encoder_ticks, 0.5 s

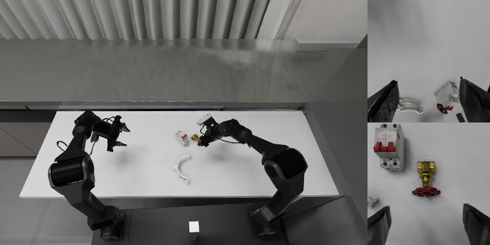R joints 24 99 -64 9 32 -21, 359 -106 122, 36 28 -89, 63 -77 1, 73. L joints 11 97 -67 -30 63 -51, 339 282 155, 16 -41 -90, 95 -17 25, 63. Camera -129 26 956, 57 -2 -82, -3 -100 1
2327,3172,1319,2156,2415,1810,73,2175,3157,1280,1703,2766,1468,63

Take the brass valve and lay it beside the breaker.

done
